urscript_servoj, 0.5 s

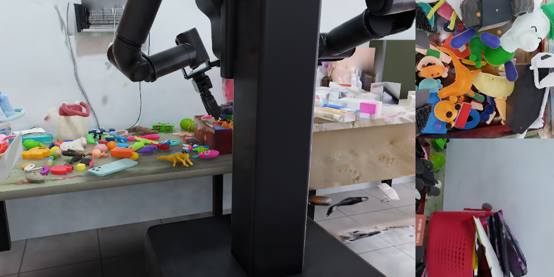R joints 72 -6 -7 -149 -9 -2 5, 265 -231 287, 95 13 -28, 13 -99 -1, 82. L joints -25 21 -63 -116 -41 67 -79, 299 -34 116, -4 -37 -93, -100 6 2, 49. Camera -1040 453 405, 91 -31 -26, -32 -95 0
servoj([1.2607, -0.1128, -0.1245, -2.6031, -0.1494, -0.0322, 0.0927]) # right
rq_move(0) # right
servoj([-0.4365, 0.3717, -1.0945, -2.0284, -0.7241, 1.1615, -1.3771]) # left
rq_move(103) # left

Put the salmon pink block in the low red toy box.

servoj([-0.5692, 0.4984, -1.0270, -1.9640, -0.5672, 0.8261, -1.4697]) # left
rq_move(72) # left
